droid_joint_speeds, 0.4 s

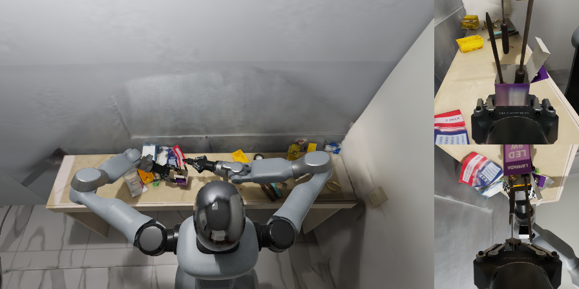R joints -155 -52 94 120 -98 -10 -13, 424 151 238, 36 91 -21, -93 37 2, 2. L joints 151 31 -72 -79 -66 -29 61, 416 184 53, -13 -84 -53, -99 16 0, 58. Camera -190 24 1324, 54 -4 -84, -4 -100 2

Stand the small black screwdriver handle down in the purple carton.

[0.00, -0.08, -0.11, -0.09, -0.09, -0.24, 0.03, 1.00, 0.00, 0.00, 0.00, 0.00, 0.00, 0.00, 0.00, 0.53]
